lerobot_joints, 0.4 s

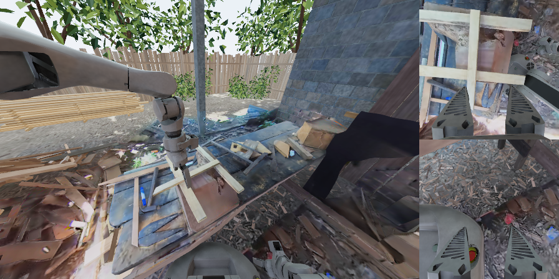R joints -87 -7 5 -101 4 -45 5, 228 -300 -178, 34 0 -94, 0 -100 0, 119. L joints -69 39 122 -106 -131 72 21, 422 147 291, 0 0 -100, -78 -62 0, 119. Base. Camera 46 23 748, 84 -1 -54, -1 -100 1
{"right_j1.pos": -87.0, "right_j2.pos": -7.4, "right_j3.pos": 5.2, "right_j4.pos": -101.1, "right_j5.pos": 4.4, "right_j6.pos": -44.6, "right_j7.pos": 5.3, "right_grip.pos": 99, "left_j1.pos": -69.4, "left_j2.pos": 39.0, "left_j3.pos": 121.5, "left_j4.pos": -106.1, "left_j5.pos": -130.7, "left_j6.pos": 72.0, "left_j7.pos": 20.6, "left_grip.pos": 99, "forward.pos": 0.0, "left.pos": 0.0, "turn_left.pos": 0.0}

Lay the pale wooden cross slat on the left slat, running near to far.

{"right_j1.pos": -87.0, "right_j2.pos": -7.4, "right_j3.pos": 5.2, "right_j4.pos": -101.1, "right_j5.pos": 4.5, "right_j6.pos": -44.6, "right_j7.pos": 5.3, "right_grip.pos": 99, "left_j1.pos": -69.4, "left_j2.pos": 39.0, "left_j3.pos": 121.5, "left_j4.pos": -106.1, "left_j5.pos": -130.7, "left_j6.pos": 72.0, "left_j7.pos": 20.6, "left_grip.pos": 99, "forward.pos": 19.6, "left.pos": 6.8, "turn_left.pos": -1.2}
